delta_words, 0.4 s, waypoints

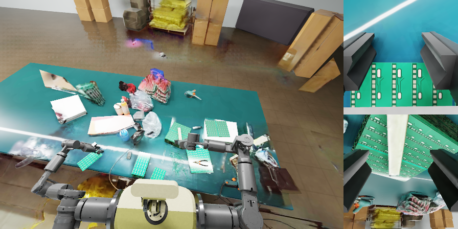R 108 1071 605, -9 79 61, -99 0 -15, 55. L -624 1221 584, 27 91 32, 77 0 -64, 44. Camera 1236, 2 77 64, 100 -2 0

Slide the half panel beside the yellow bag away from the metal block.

R right 3 down 7 near 2 cw 1 open 2 L left 10 down 1 near 15 tipaway 0 open 2
